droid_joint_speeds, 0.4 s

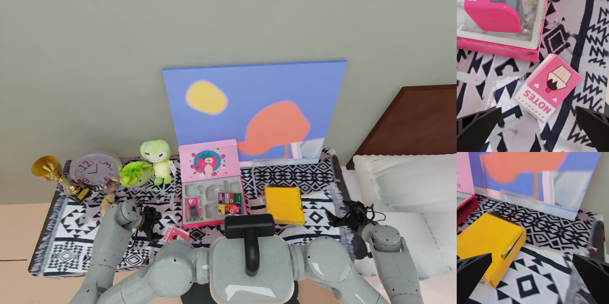R joints 4 51 -30 -122 49 7 34, 257 -408 220, 76 32 -57, 39 -92 1, 89. L joints 139 -30 -125 -114 2 15 -75, 236 366 126, 9 -32 -94, -97 -25 0, 90. Camera -132 46 1303, 54 0 -84, -4 -100 -2

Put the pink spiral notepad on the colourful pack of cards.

[0.00, 0.00, 0.00, 0.00, 0.00, 0.00, 0.00, 0.01, -0.09, 0.85, 0.82, -0.02, 0.14, -0.44, 0.57, 0.00]
